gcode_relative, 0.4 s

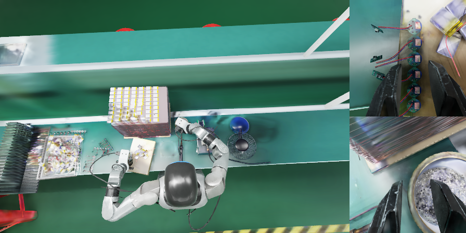R 358 -5 49, 31 58 -75, 88 -47 0, 28. L 164 303 58, 46 -8 -89, -16 -99 1, 26. Camera 17 19 1101, 37 0 -93, -4 -100 -2

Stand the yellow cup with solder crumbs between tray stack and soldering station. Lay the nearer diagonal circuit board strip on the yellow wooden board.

T1 G91 G1 X-3.1 Y-4.2 Z22.9 A0.0 B0.0 C0.0 S28.0
T2 G91 G1 X-6.7 Y2.2 Z13.4 A0.0 B0.0 C0.0 S25.6
